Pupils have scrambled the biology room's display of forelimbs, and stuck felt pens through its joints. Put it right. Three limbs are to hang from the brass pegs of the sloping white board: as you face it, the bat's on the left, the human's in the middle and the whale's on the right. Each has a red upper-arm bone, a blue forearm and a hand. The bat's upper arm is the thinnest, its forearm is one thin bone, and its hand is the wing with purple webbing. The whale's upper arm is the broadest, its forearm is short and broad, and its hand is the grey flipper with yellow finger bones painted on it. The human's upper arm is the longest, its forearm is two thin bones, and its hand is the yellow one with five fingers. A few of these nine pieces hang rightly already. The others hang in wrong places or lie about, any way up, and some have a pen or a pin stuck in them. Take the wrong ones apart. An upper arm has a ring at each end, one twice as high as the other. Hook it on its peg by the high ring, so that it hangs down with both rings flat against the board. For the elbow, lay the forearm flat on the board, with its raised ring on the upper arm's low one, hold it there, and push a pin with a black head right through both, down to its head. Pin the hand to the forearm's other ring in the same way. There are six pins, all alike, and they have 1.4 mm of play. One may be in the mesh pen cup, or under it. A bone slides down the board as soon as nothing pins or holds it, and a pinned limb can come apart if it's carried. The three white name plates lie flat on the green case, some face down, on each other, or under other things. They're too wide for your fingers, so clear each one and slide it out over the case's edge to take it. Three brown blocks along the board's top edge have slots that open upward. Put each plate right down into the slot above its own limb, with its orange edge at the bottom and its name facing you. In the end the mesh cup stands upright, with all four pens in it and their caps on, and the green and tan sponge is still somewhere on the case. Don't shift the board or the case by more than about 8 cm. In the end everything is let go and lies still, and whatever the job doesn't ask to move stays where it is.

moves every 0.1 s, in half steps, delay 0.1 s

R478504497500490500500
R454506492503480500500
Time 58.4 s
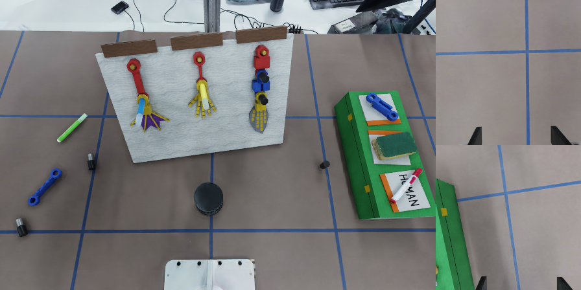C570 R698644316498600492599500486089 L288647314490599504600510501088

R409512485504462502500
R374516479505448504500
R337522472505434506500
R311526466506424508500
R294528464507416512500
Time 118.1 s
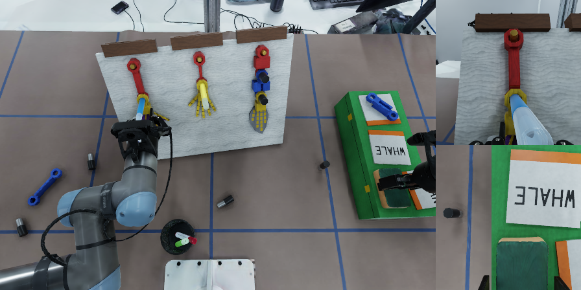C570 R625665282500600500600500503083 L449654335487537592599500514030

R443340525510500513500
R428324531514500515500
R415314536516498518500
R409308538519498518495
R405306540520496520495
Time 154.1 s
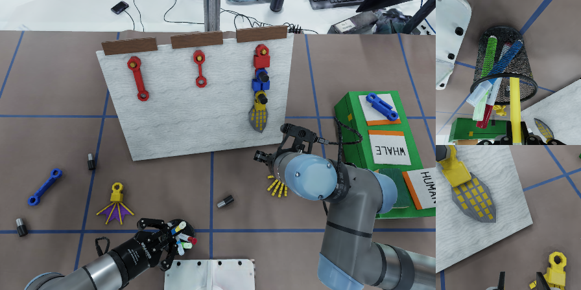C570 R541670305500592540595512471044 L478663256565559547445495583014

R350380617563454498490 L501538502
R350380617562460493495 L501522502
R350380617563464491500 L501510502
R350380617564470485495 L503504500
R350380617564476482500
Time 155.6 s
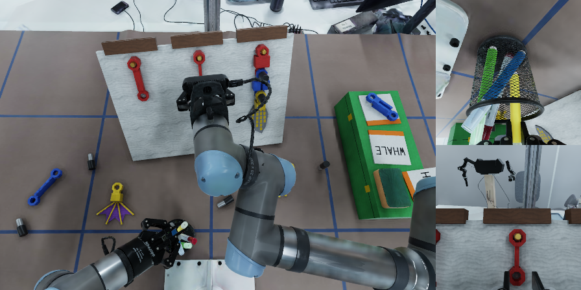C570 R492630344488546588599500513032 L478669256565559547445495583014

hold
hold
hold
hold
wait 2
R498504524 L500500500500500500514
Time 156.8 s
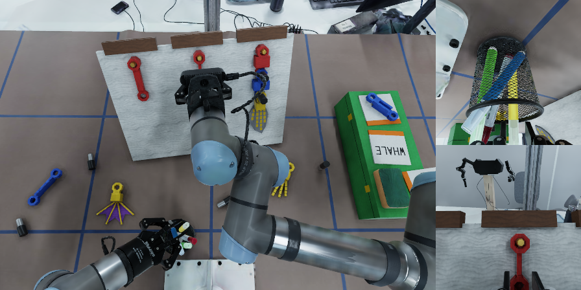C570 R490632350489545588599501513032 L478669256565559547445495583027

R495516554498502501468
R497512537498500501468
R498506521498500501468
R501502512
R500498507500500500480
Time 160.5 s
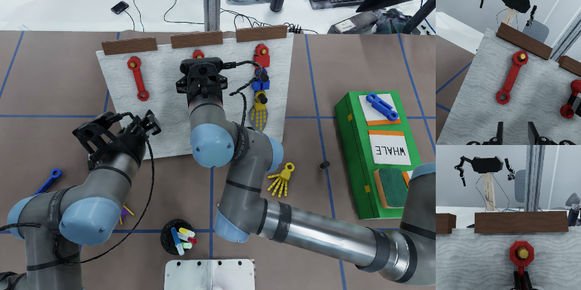C570 R489635357488546588599502513008 L453636325502551586591463520035

R502498503 L473472585507510577500
R502498503 L481480559504506552500
R502498503 L487486537501504532500
R502498503 L493492520500502517500
R502498503 L496494511502502509500
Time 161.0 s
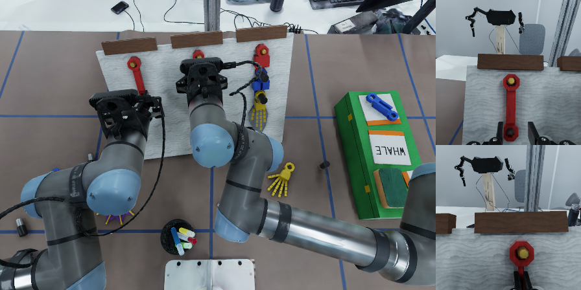C570 R489635357488546588599502513008 L450633336489546588599497513035

R502498503 L498498507
R502498503 L498498504
R502498503
R502498503
R502498503
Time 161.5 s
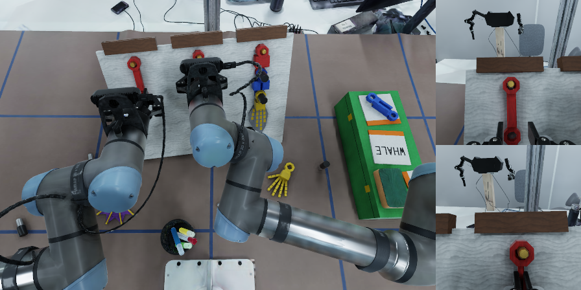C570 R489635357488546588599502513008 L449632337489545588599500513035

R502498503
R502498503
R502498503
R502498503
R502498503 L496506521
R502498503 L491510544499498498500
R502498503 L488516561
R502498503 L488520571
R502498503 L490522570
R502498503 L490524567
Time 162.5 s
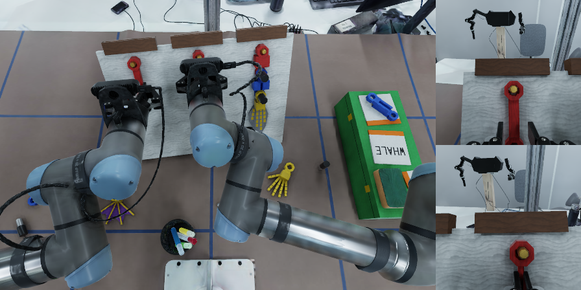C570 R489635357488546588599502513008 L448634343488545588599500514035

R502498503 L494518549500500500465
R502498503 L497512532500500500465
R502498503 L499506518500500500465
R502498503 L500504510
R502498503 L501502504500500500475
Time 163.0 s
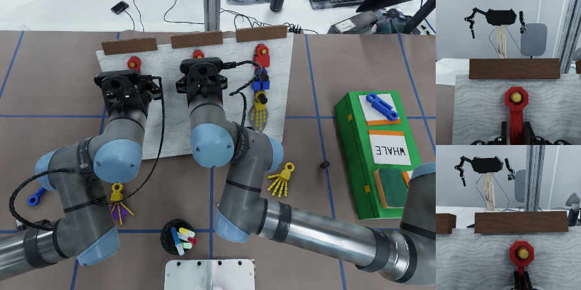C570 R489635357488546588599502513008 L447636350488545588599499514022

R502498503 L501500502500500500484
L501500502498500501484
L502500499498500501484
hold
hold
hold
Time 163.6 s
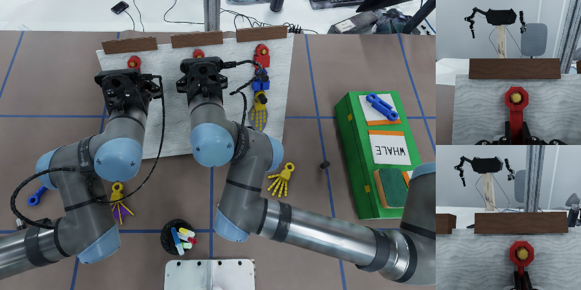C570 R489635358488546588599501512008 L447637351488546588599500514017

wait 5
L502494493
L502488489
L505480476
L507472465
R502494493 L508470457
R503488488 L507466452
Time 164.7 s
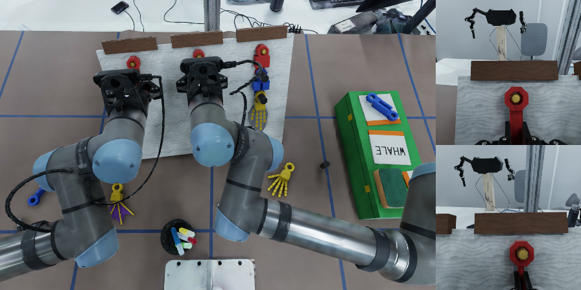C570 R489635358488546588599501512008 L447635349488546588599500514017

R504478475 L499470456
R507472462 L493474460
R507468452 L466480468502502499490
R506464448 L444486475
R493470450 L404490479502502496490
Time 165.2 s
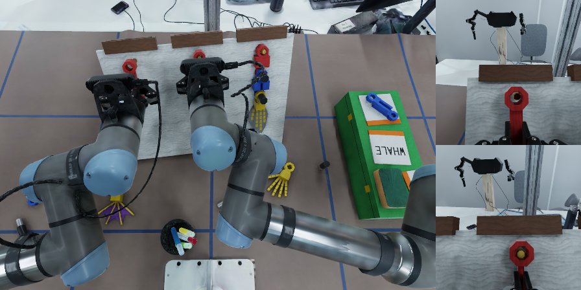C570 R490632354489546588599501512008 L446631343488546588599500514017

R479476456 L373492480
R444486455 L341492481
R413494450 L320492479
R370498442500498503493 L306492477
R338506433 L299490477
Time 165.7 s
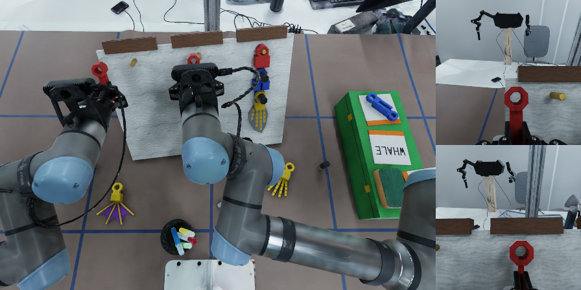C570 R485628348489546588599501512008 L426630340489545588599498513017

R322506428500496500493 L309490478498500501490
R314508427 L323490480
R334510444500498497493 L354492481
R356514460 L381492484500500503490
R393520487 L420494490
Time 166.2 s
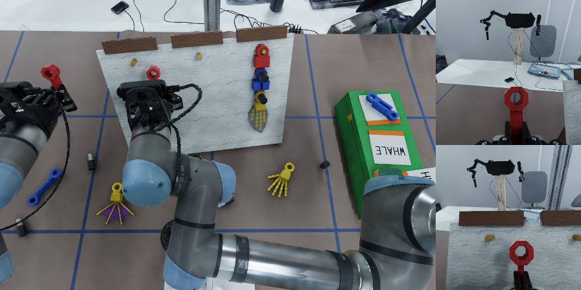C570 R460629339488546588599501513008 L399629337489546588599499513017

R424524509499498498493 L450496493
R452518513 L475496496
R473514510 L488496497
R486508508 L496498498
R492504503
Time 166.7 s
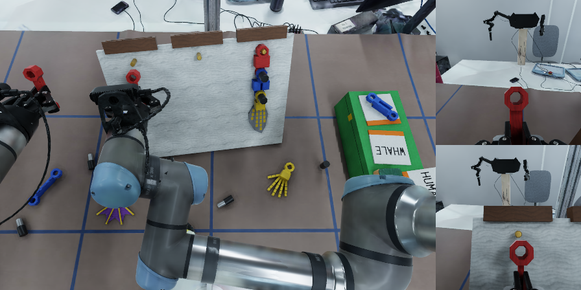C570 R449632339488546588599500514008 L391629336488545588599500513017

R496502501
hold
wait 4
R500488510503502500493
R501476522506502501493
R501474529506502501493
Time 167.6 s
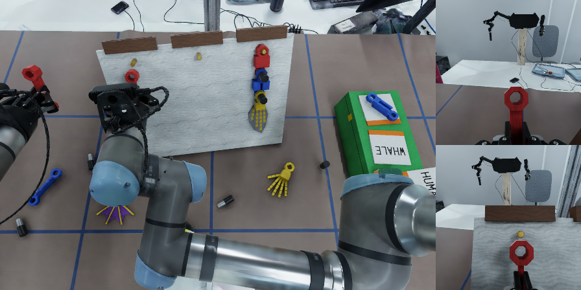C570 R448632340487546588599500514008 L391629336488545588599500513017

R501476534506502501493
R499486533
R499496528
R499504526
R498510524
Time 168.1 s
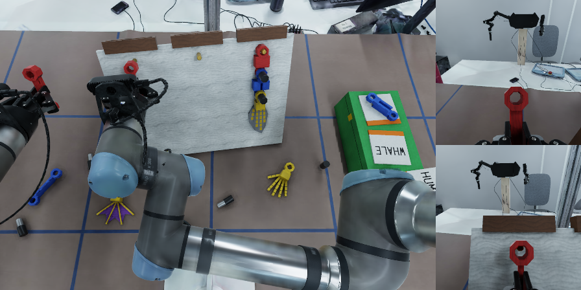C570 R448629344488544589599500513008 L391629336488545588599500513017

R498518531
R496524538
R497526540
R496528538
R499520528
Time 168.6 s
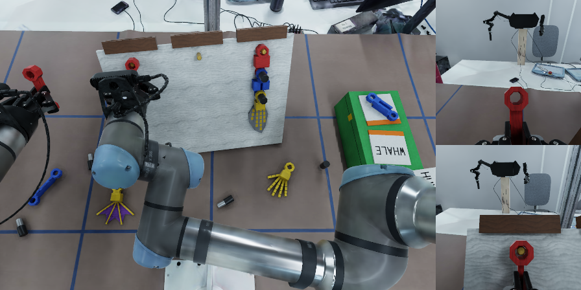C570 R448632349488544589599500513008 L391629336488545588599500513017

R499514518
R500508510
R500504507
R501502504
hold
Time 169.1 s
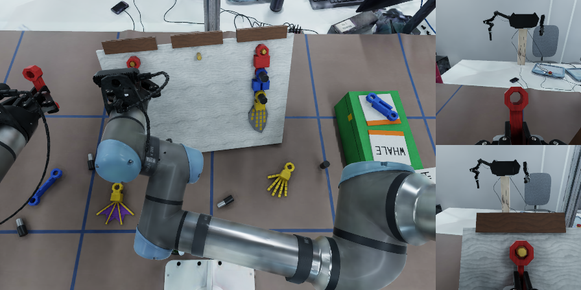C570 R447634351488544589599500513008 L391629336488545588599500513017

hold
hold
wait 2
R500500500500500500514
R500500500500500500514
R499500498500500500514
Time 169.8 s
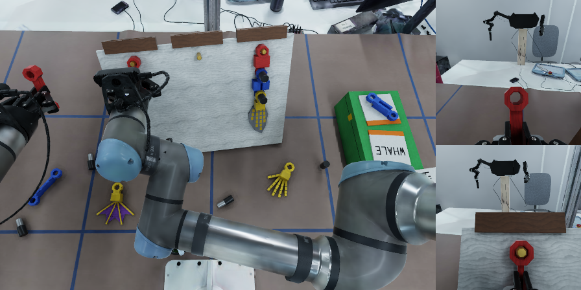C570 R447634352488544589599500513008 L391629336488545588599500513017

R499500498500500500514
R499500498500500500507
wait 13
R504490482
R507480462
R521472444
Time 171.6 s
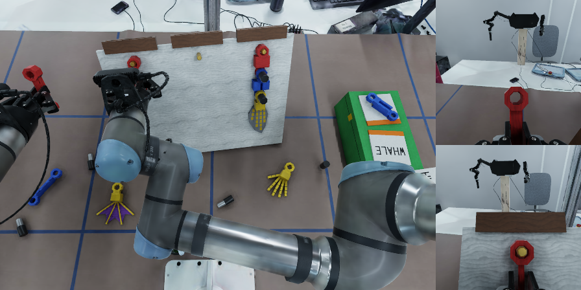C570 R447634351488544589599500513021 L391629336488545588599500513017

R538474434502498499500
R567480440503498498500 L523496501500498503490
R592488449505496496500 L544492499499498506490
R630498463507494492500 L589488499500496507490
R659506472507494490500 L625484497500496510490
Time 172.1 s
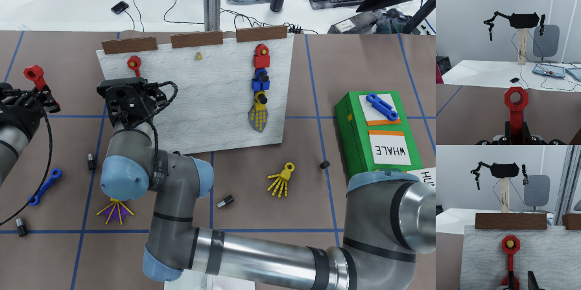C570 R454630343487543589599500514021 L392628336487545588599501514017

R685512477508492487500 L662482497500498510490
R700514481508492484500 L688482498502498509490
R710514481507492480506 L706486499502500506490
R715514485506494478506 L717490501
R719512487507494475508 L721500503502502499490
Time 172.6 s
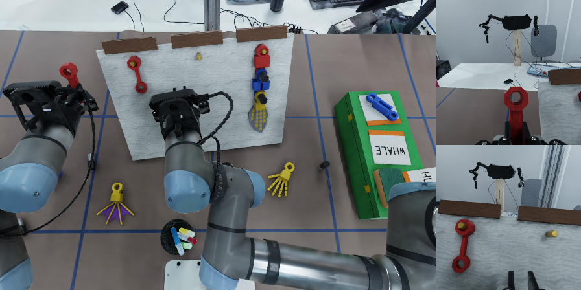C570 R480632339487540590598492518021 L416626336484544588599505515017

R721512485505496474508 L722504504
R721514485503494470505 L724508506501504494490
R719514487502494469500 L725512507500504493490
R719516489497492465500 L725514507498504491490
R720518491493490463500 L726516509498502491490
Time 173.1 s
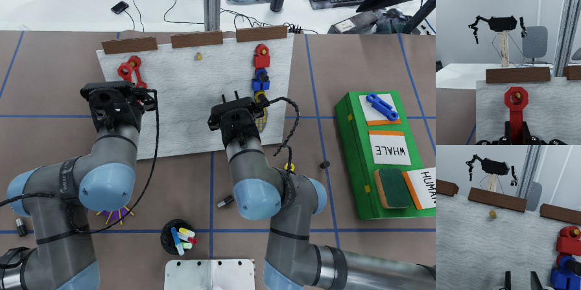C570 R513635336490540591595478521030 L449627338486544589599504514017

R720518494486488461500 L719518509498502491490
R720520494480486460500 L712518510498502494490
R719522497475484459505 L681520515
R719524497471484457505 L651522522
R719526499466484458506 L605524531
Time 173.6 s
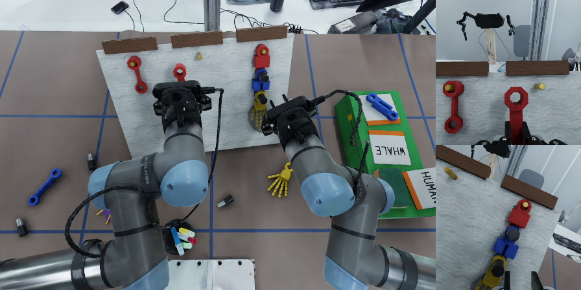C570 R545638336493549587587461529031 L480630340488545588599500513017

R717526501462484459506 L570526540
R717528503457484462500 L539520533
R718530505452484466500 L519512526
R718532505449486471500 L511506514
R716532506444486475500 L506502508
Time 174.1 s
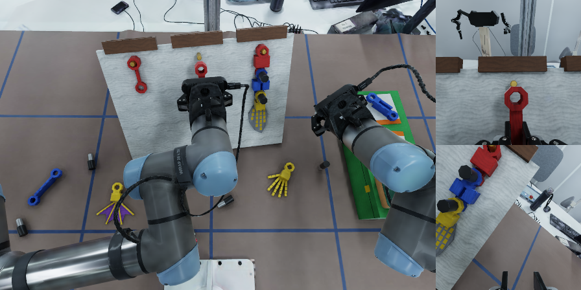C570 R578643337498567575575451545037 L491633344489545588599500513017

R716534509440488483506 L505500504
R717536511436488491506
R716538512431490501508
R716538512428492511508
R698534512433494520500
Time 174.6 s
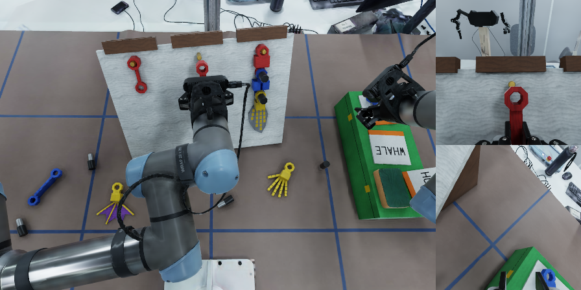C570 R610649339501587550567463564042 L491633345489546588599500513017

R684530513437496529500
R650522511448498531500
R622516509458500531500
R582508506472500523500
R551504505484500515500
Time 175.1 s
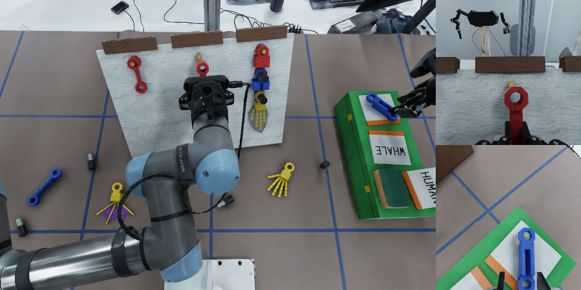C570 R636654340488597521568493573045 L491633345489546588599500513017

R527500503492500509500
R514500502
R507498500
R504498499
hold
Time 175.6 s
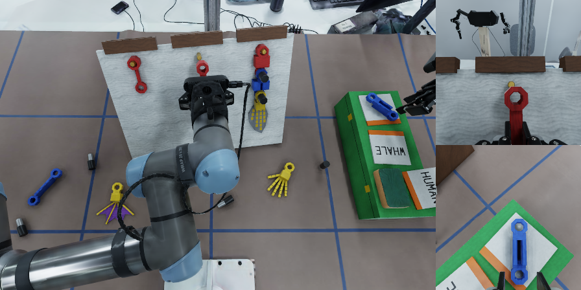C570 R640655341484597515568500573045 L491633345489546588599500513017

hold
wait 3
R492512509 L494490509
R482524519 L490480517
R473540527 L489480523501498502490
R465554533 L489482528
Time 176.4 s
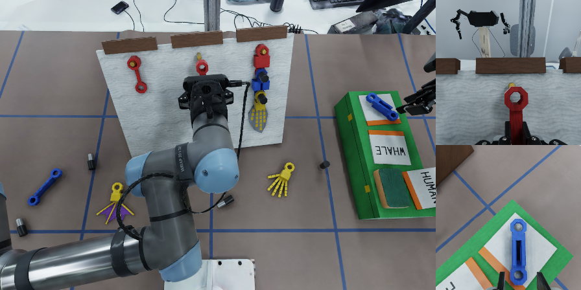C570 R640655341483597515569500573045 L491632346489545588599500513017

R467558532 L492492526
R470558527 L496498525
R477556522 L498506524
R482552516 L498510524
R487540510500500500464 L498518531
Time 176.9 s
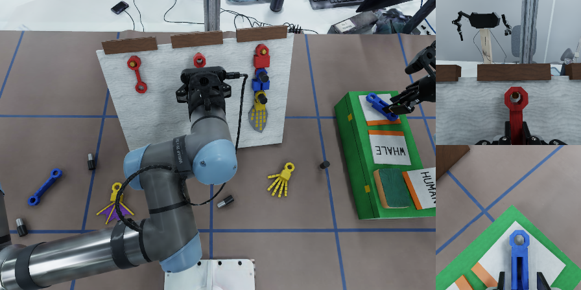C570 R636663346483597515569500573045 L489631349488545588599500514017

R490526507500500500464 L497524537
R494516505500500500464 L497526540
R495508504 L497528540
R497504502499500498476 L499520528
R497504500499500498485 L500514520
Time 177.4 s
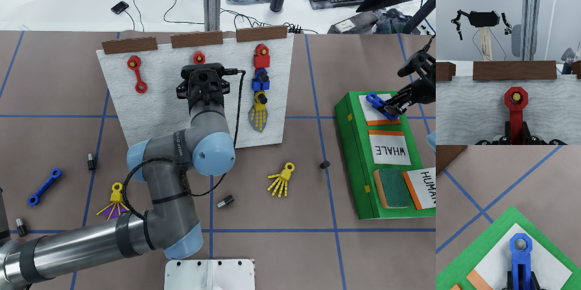C570 R635667347483597516569500573024 L489635354488545588599501514017

R497504500499500498485 L501508512
R499504498499500498485 L500504507
L501502504
hold
hold
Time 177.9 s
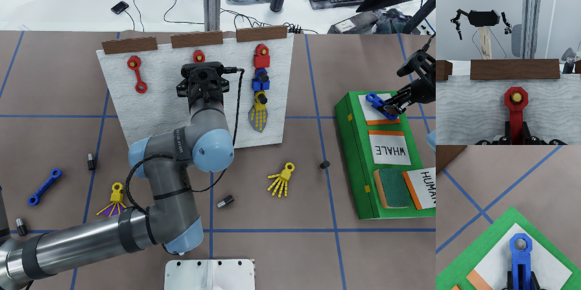C570 R635667347484597515569500573024 L489636356488545588599500514017

hold
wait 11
R499482498 L500500500500500500514
R499460498 L500500500500500500514
R488436494503500500490 L500500500500500500514
R478414491506500501490 L500500500500500500514
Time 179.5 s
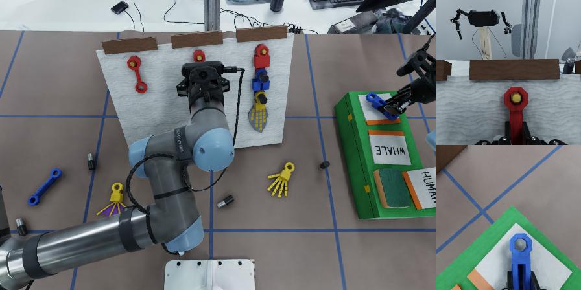C570 R634666347484598515569500573024 L489636356488545588599500514017

R453410480512500499490 L500500500500500500513
R430410470518500497490
R397410459526500498490
R371410447532500499490
R349408438535502504490 L502490479
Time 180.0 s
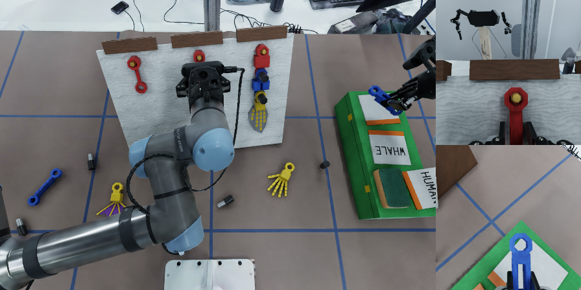C570 R626653344485596522569494573024 L489636356488545588599500514031

R335404433536502508490 L505480459
R325408433537506513490 L499478431499502498500
R317412434536508515490 L492482412497504500500
R309426440536510521490 L466500398494508499500
R303438447535512524490 L444518392493512500500
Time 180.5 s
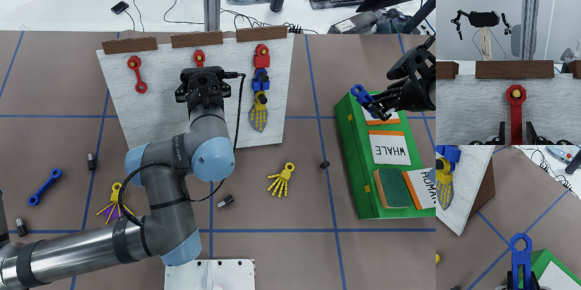C570 R602640335482590540570483569024 L489633349488545588599500513031

R298456456533516528490 L416540380488514501500
R294472464533520531490 L395556372485518504500
R289490475532524533490 L375572371482514503505
R285504483531528535490 L360584372480512500505
R287520491530532537490 L349594381479504498507
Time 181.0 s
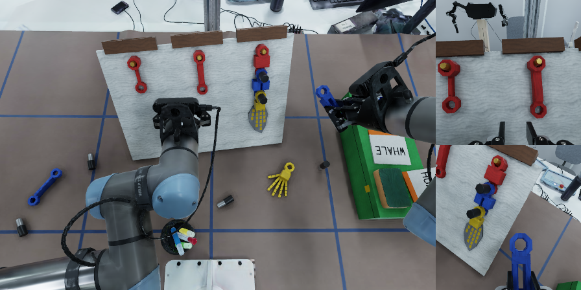C570 R572634329475578557579482559024 L476639332494550586600501506031

R290534499530534537490 L340600389479500496507
R295548505532538536490 L335604396478494494505
R296554510533540535490 L331606404480490493500
R297560511535542534490 L328608409481486494500
R298562513537544533490 L326610413481482494500
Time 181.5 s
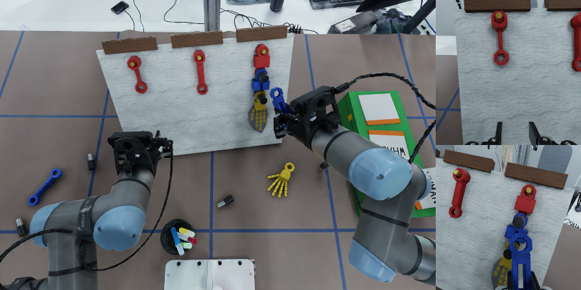C570 R541640330474563574591489541024 L452655315495559580600500507038

R305560516537544530490 L325612416482478496500
R312558518537542527490 L323612420482476496500
R335552526533534521490 L323614422482474496505
R357548532526526515490 L322614425483472498505
R386538537520518510490 L332608431486474498506
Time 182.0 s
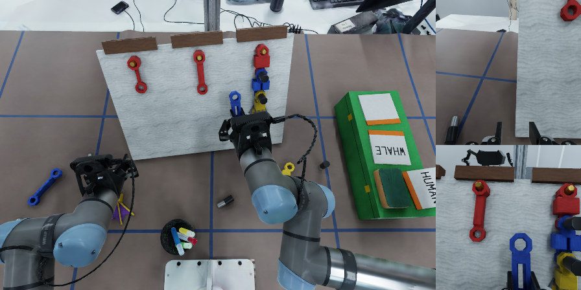C570 R512649333484544588598498519024 L426671303488567573598499518038

R410532540512510506490 L341602436487474500506
R439522533507506502490 L366586447490478500500
R461514521 L391570457493482500500
R481506514 L426548470496488501500
R492502509 L453532480496492501500
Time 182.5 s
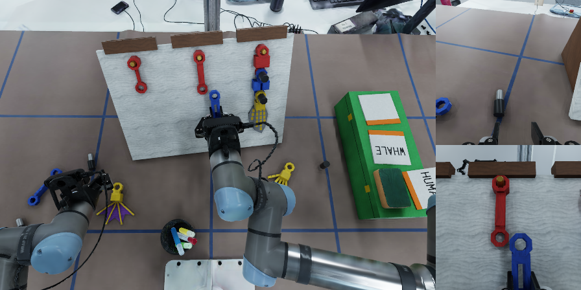C570 R500654338488538592599500513024 L404685295480571567595499530044

R496500505 L473518487
R498498504 L485510494
L492506496
L495506496
L496504498
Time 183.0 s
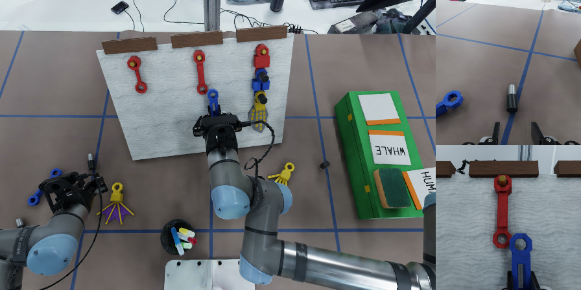C570 R499654339488538592599500513024 L400688293478572566595500532044

hold
hold
hold
hold
hold
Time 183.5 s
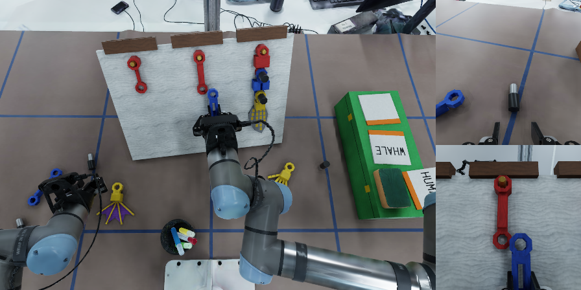C570 R499654339488538592599500513024 L399688293477572565595500533044

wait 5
R481500502 L495502516500502500500
R464500505 L489506533500504500500
R453500507 L483514550
R447500512500500503490 L479522563500506500500
R458502517 L481528562
R468504521 L482530556
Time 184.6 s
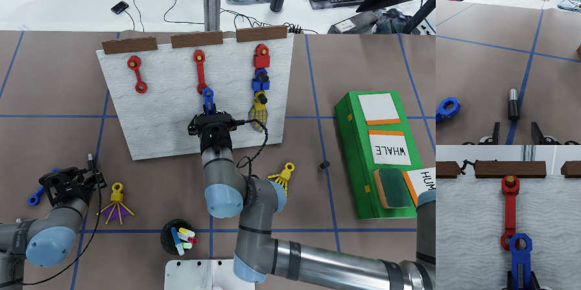C570 R495654340489538592599500513024 L398690298479572566595500531044

R482502519 L484532549
R489502516 L487532542
R493500510 L490526530500500500461
R495498506 L493518520500500500461
R495498504 L497510512500500500461
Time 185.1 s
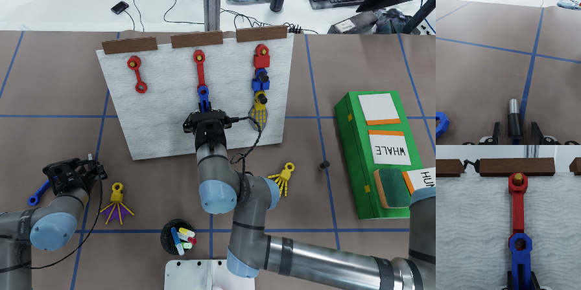C570 R492655342488538592599500513024 L396694304480572566596500529044

R497498502 L498506507
R497498502 L498502504500500500470
L500502503500500500484
L498502501500500500484
L498502501500500500484
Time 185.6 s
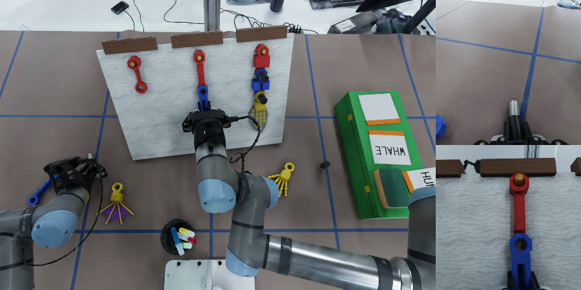C570 R491655342488538592599501513024 L396695306480572566596500529021

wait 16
L499480498
L499458498
L507430500500500497490
L515406504501500494490
L542388509499498486490
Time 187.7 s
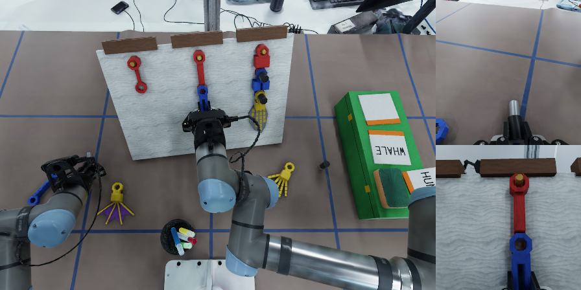C570 R491655342488538592599501513024 L396691306480572566596500529021

L564376515498498477490
L591362522496496468490
L612352527496498461490
L631346532495496454490
L643344535496496448490
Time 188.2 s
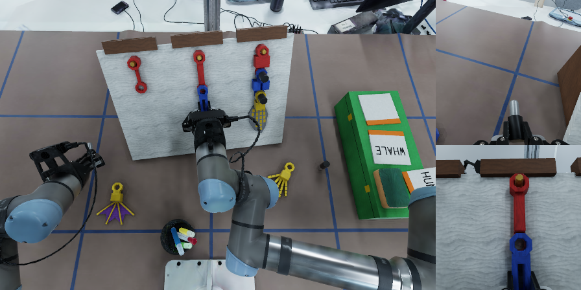C570 R491655342488538592599501513024 L406673308488575565594488531021

L653348541493496443490
L658352545492494439490
L665360552488494434490
L671366555486492431490
L676376559480492430490
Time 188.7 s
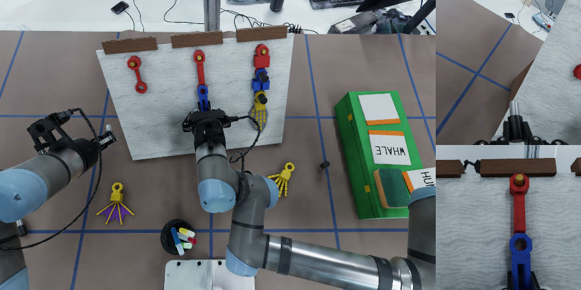C570 R491655342488538592599501513024 L429651315510578562586462534021

L679382564476492428490
L682394567470494430490
L684398570467496432490
L677408570466498438490
L668416569467500445490
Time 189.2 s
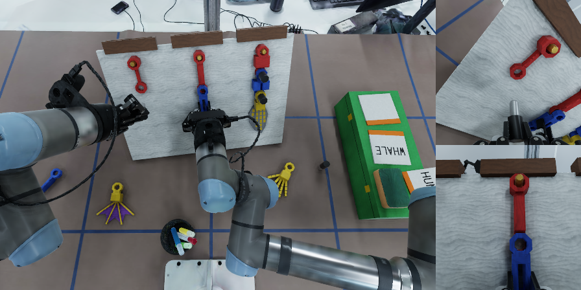C570 R491655342488538592599501513024 L456635325536577553566439544021

L643442565471500457490
L621466562476502468490
L591494555483502480490
L565516551489502488490
L542518536492500493490
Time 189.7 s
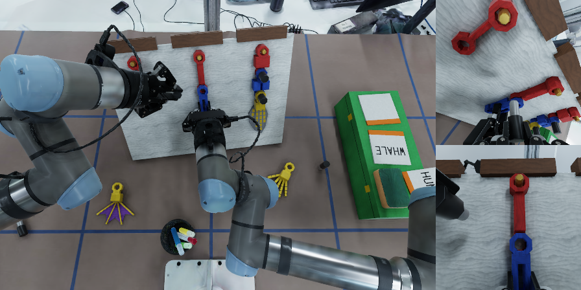C570 R491655342488538592599501513024 L477627334553574542552433553021

L525516524
L512508513
L506504508
L502500503
hold
